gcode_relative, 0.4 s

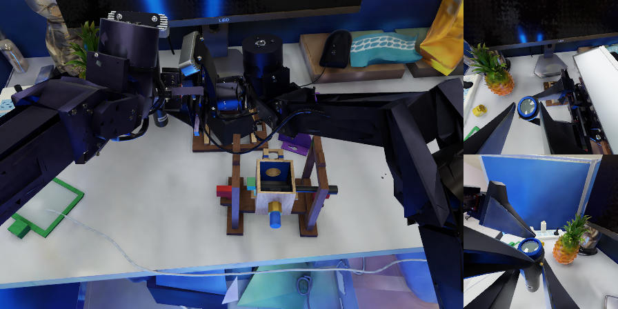R 530 -5 181, 27 96 -8, 96 -27 -1, 31. L 526 2 219, 81 -18 -56, -25 -97 -6, 37. Camera 71 -12 607, 59 -15 -80, -25 -97 0

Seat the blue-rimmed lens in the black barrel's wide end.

T1 G91 G1 X-0.8 Y1.4 Z0.8 A0.0 B-0.2 C0.1 S0.0
T2 G91 G1 X-22.1 Y3.8 Z15.0 A-0.1 B-0.1 C-0.1 S38.4
